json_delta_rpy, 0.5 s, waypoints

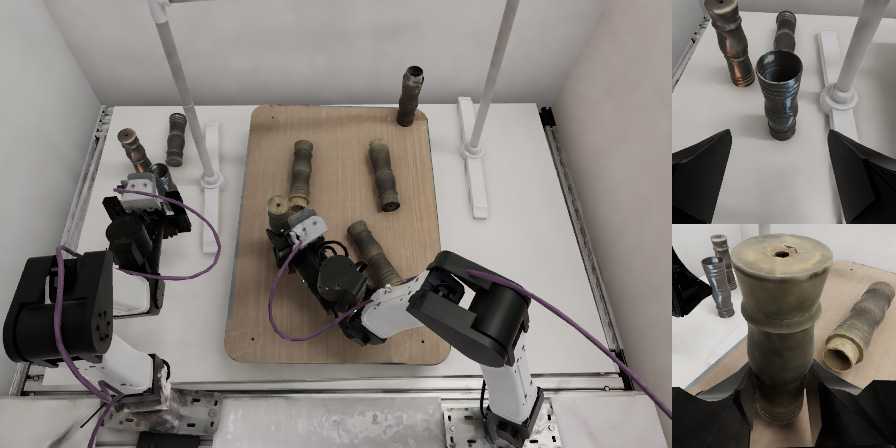R 305 114 162, 79 61 7, 61 -79 1, 36. L 370 366 119, 97 17 -15, 17 -99 0, 78. Camera -141 -3 961, 50 1 -87, 5 -100 1

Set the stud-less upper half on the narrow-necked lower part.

{"right": {"position": {"x": 53.4, "y": -40.6, "z": 106.6}, "rotation": {"roll": 6.5, "pitch": -4.6, "yaw": 4.7}, "grip": 0.00}, "left": {"position": {"x": 0.0, "y": -0.1, "z": 0.1}}}
